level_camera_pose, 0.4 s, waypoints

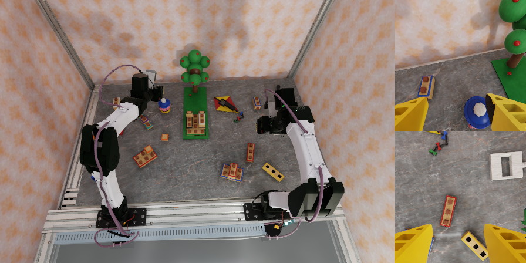R 293 748 472, -1 92 39, 100 -1 3, 56. L -211 774 714, 10 51 86, 99 4 -14, 61. Camera 956, 0 85 52, 100 0 0
R573687368499592539600499503056 L447694429510551586599504486061

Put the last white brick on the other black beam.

R573685365498592540600500505055 L430696432502567575600504494061
